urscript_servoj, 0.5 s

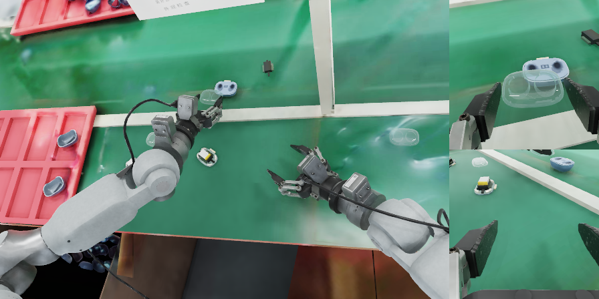R joints -37 26 -28 108 53 1 -10, 482 -67 47, 57 74 -35, 79 -61 -1, 80. L joints 20 -48 34 -101 -72 16 -44, 653 128 50, 87 -12 -47, -14 -99 -1, 61. Camera 145 -196 846, 39 29 -87, 12 -96 -27
servoj([-0.6429, 0.4482, -0.4809, 1.8878, 0.9336, 0.0117, -0.1825]) # right
rq_move(53) # right
servoj([0.3465, -0.8342, 0.5941, -1.7674, -1.2611, 0.2809, -0.7742]) # left
rq_move(101) # left

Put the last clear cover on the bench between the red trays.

rq_move(54) # right
servoj([0.4524, -0.6050, 0.5941, -1.9639, -1.2502, 0.1971, -0.6940]) # left
rq_move(115) # left
